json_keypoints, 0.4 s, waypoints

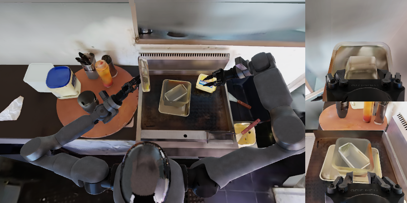R 505 -295 318, 9 70 -71, 100 -8 4, 32. L 458 48 449, 49 -73 48, -50 22 84, 74. Camera -24 -28 1182, 43 3 -90, 2 -100 -2
{"right": {"points": [494.3, -379.6, 402.5, 478.9, -293.3, 316.5, 531.0, -297.6, 318.7]}, "left": {"points": [399.2, 134.8, 390.9, 434.2, 58.0, 488.3, 481.1, 37.2, 409.7]}}

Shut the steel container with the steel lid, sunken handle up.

{"right": {"points": [470.3, -164.2, 513.0, 469.2, -78.5, 425.1, 517.4, -75.5, 442.5]}, "left": {"points": [399.2, 134.9, 390.9, 438.6, 56.2, 480.9, 476.6, 39.2, 417.2]}}
